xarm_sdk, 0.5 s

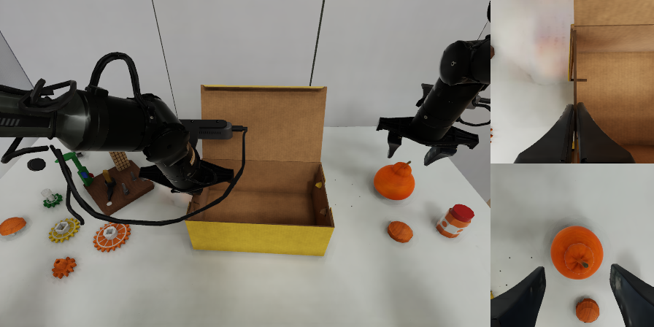R 431 -360 120, 22 -9 -97, -39 -92 0, 63. L 365 86 99, 38 -3 -93, -7 -100 1, 3. Camera 15 -16 491, 73 1 -68, -1 -100 -2
right.set_servo_cartesian([430.7, -360.1, 120.2, 180.0, -13.9, -22.9])
right.set_gripper_position(540)
left.set_servo_cartesian([365.0, 86.5, 98.8, 179.6, -22.3, -4.2])
left.set_gripper_position(22)

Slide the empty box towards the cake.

right.set_servo_cartesian([430.7, -360.1, 120.4, 180.0, -13.9, -23.0])
right.set_gripper_position(549)
left.set_servo_cartesian([401.0, 104.1, 99.3, 179.6, -22.2, -3.0])
left.set_gripper_position(0)
